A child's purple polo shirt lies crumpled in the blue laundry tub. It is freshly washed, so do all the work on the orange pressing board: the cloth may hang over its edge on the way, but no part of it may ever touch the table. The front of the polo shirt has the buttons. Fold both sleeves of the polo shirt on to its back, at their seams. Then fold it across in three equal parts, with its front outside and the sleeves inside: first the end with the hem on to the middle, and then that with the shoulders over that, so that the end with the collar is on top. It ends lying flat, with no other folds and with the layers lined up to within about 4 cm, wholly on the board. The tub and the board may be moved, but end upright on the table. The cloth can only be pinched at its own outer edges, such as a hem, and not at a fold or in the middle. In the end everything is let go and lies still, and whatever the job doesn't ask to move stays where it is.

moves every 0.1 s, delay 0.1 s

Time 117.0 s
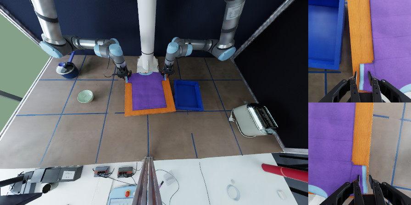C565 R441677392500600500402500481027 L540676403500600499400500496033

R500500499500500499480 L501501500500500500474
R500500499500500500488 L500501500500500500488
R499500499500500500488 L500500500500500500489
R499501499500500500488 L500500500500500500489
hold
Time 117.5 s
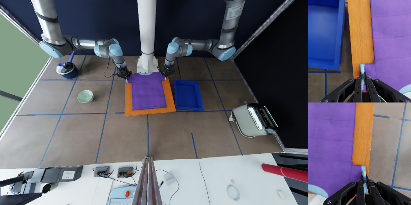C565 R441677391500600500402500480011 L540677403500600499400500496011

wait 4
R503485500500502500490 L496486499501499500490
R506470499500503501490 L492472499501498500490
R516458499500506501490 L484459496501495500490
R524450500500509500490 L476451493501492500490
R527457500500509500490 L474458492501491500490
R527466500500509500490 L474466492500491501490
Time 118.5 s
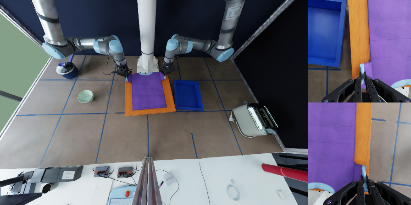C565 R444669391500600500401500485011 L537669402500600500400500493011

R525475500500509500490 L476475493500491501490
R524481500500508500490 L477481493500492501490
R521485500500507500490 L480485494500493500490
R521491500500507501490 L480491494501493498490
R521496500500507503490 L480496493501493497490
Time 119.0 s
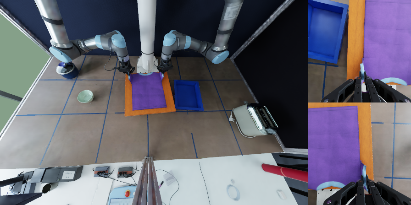C565 R451661391499600500400500493011 L530661400500600500401500484011

R522500501500508504490 L479499493501492496490
R523502501500508505490 L479501493501492495490
R522505501500507507490 L479505493501492494490
R522508501499507508490 L480508493502493493490
R521510501499507508490 L480510494502493492490
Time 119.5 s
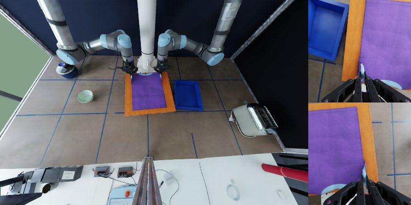C565 R458661391495600500400495501011 L524661398504600502403505476011

R519510501499506508490 L482511495502494492490
R514508501499505506538 L487508497501496494539
R510505501500503504538 L491505498501497496539
R506502501500502502538 L495503499500499498539
R503501501500501501538 L497501499500499499539
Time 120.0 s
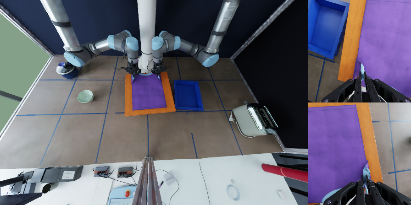C565 R462664391488599500401488507017 L519664397511599503405512471015

R502500501500500500527 L498500500500500500532
R501500501500500500512 L499500500500500500518
hold
hold
hold
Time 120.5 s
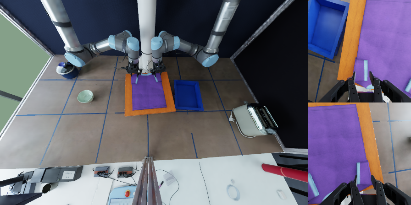C565 R463664391487599500401487508049 L519664397512599503405512471050

hold
hold
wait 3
R500482500500500495500 L500482500499500505500
R501465500500500490500 L499465500497500509500
R496448499500500485500 L504448501496500514500
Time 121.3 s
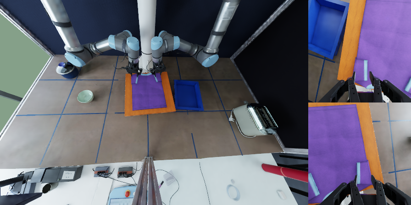C565 R463663391489599500401489508049 L519663397511599503405511471050

R491438499500500482500 L509438501495499517500
R491449499500500486500 L509449501496499514500
R493464500500500490500 L508464501497499510500
R495479500500500494500 L505479501498500506500
R497490500 L503489500
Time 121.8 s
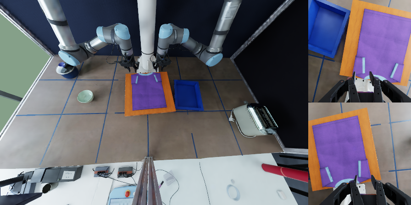C565 R462648391503600500400503508049 L520649397497600499404497471050

R498495500 L502495500
R499498499 L501497499
hold
hold
hold
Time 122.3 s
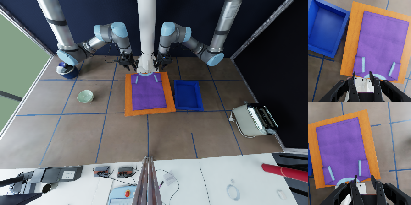C565 R461646391505600500400505508049 L521646397494600499404494471050

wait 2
L499503497501498499500
L497507489501493499500
L494514475501485499500
L491522459501476498500
L490529441501467498500
L491534424502459498500
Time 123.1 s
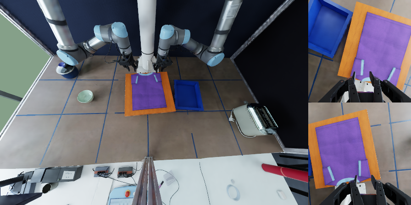C565 R461646391505600500400505508049 L520649392496600499408496461050

L494538408502451498500
L500539395502446498500
L506538386501442498500
L514535381501440498500
L521530380501441498500
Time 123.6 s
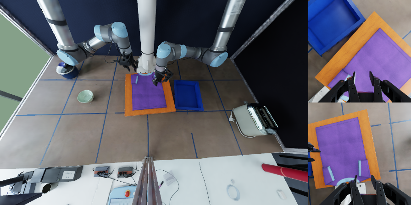C565 R461646391505600500400505508049 L518661365499600499439499421050

L527525384501443499500
L530519393501447499500
L531514405501453500500
L529509422500461500500
L523505442500471500500
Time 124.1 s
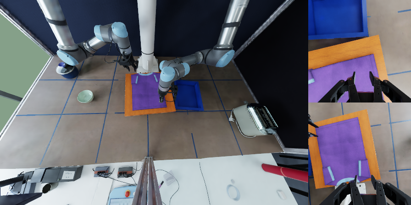C565 R461646391505600500400505508049 L525668331500600500492500400050

L515502463500481500500
L508501479500489500500
L504500489500494500500
L501500495
L500499497
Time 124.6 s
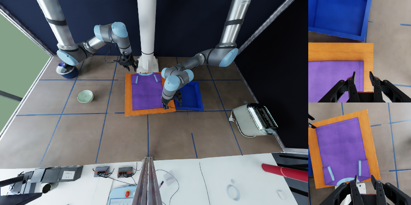C565 R461646391505600500400505508049 L530670320500600500512500401050

hold
hold
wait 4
R502502497500502500500
R506507489500506501500
R513514476500514501500
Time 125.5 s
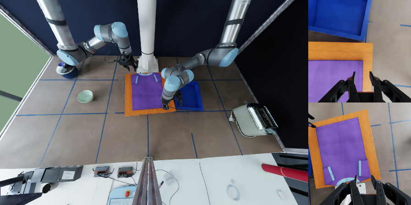C565 R461646391505600500400505508049 L530669319500600500513500401050

R521522459501523502500
R527529441501532502500
R531535424501541502500
R532538408501548502500
R530539396501553502500
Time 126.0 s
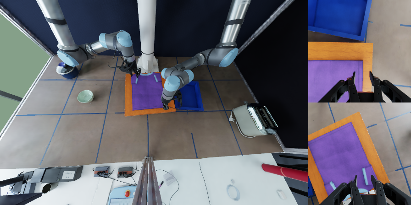C565 R467654377503600500406503533049 L530669319500600500513500401050

R525538386501557502500
R519534380501559502500
R512529378501558502500
R505523381501556501500
R500517389501552501500
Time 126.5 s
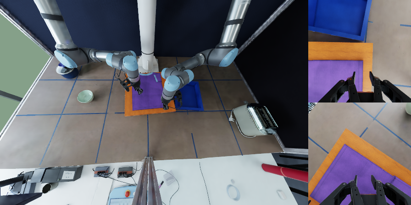C565 R474665344501600500440501580049 L530669319500600500513500401050

R495512402500546501500
R493507419500538501500
R493504440500528500500
R495502461500518500500
R497500477500511500500
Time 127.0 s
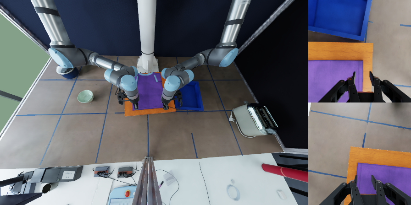C565 R473669317500600500480500598049 L530669319500600500513500401050

R499499488500506500500
R500499494
R500499497
R501499498
hold
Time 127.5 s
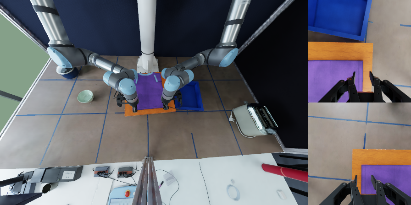C565 R472669313500600500488500599049 L530669319500600500513500401050

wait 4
R499503500 L500504500
R499506500 L501507501
R499509500 L501509501
R499511500 L502511501
R499512500 L502511501
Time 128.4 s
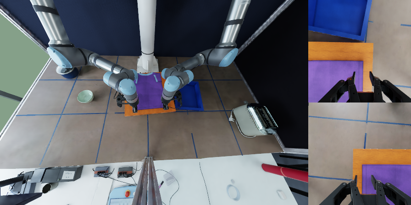C565 R472670312500600500488500599049 L530671320500600500513500401050

R499512501 L502510501500501500500
R499511501 L502509501
R499510501 L501508501
R499510501 L501508501
R499509501 L501507500
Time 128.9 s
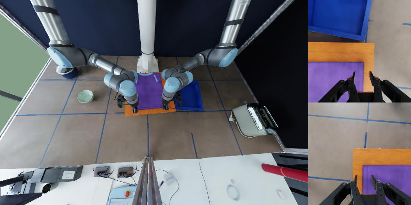C565 R472672311500600500488500599049 L530673320500600500512500401050

R499509501 L501507500
R499508502 L501506500
R499508502 L501505500
R499507502 L501505500
R498507502 L501505500
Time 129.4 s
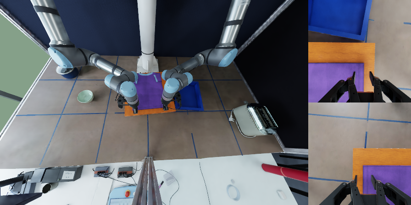C565 R472674311500600500488500599049 L530675320500600500512500401050

R498507501 L501505500
R498507501 L501505501
R498507501 L501505501
R499507501 L501504501
R499507502 L501504500
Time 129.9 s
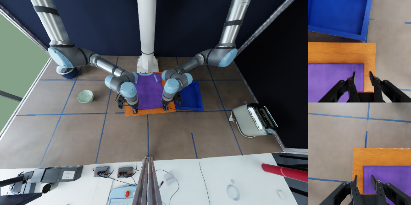C565 R472675311500600500488500599049 L531676320500600500512500401050

R499507502 L501504500
R499505502500500500460 L501503500500500501460
R499504502500500500460 L501502500500500501460
R499503502500500500460 L500501500500500501460
R499503502
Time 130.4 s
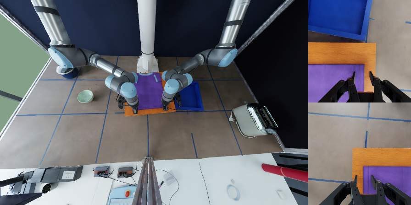C565 R472676311500600500488500599042 L531677320500600500512500401046

R499502501500500500465 L500500500500500500460
R499502501500500500480 L500500500500500500474
R500501501500500500488 L500500500500500500488
R500500500500500500488 L500500500500500500489
R500499500500500500488 L500500500500500500489
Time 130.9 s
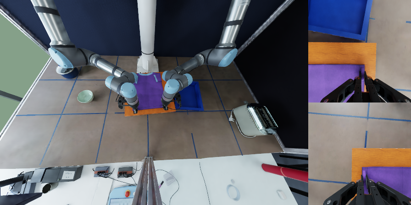C565 R472677312500600500488500599011 L531677320500600500512500401012

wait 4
R499485502 L500486502
R499471505501501500490 L500472504
R498456510 L500458510
R497447514 L500447513
R496442521 L498442520
R495440526 L498439526
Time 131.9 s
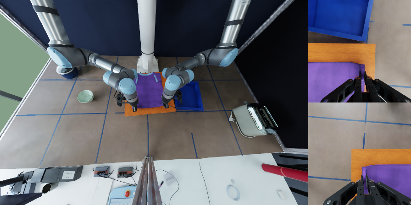C565 R472668314500600501488499599011 L531669322500600500512500401012

R494440532 L496439533
R494440538 L496439538
R493443544 L495442545
R492446550 L494445550
R493458545499500500490 L495457546499500499490
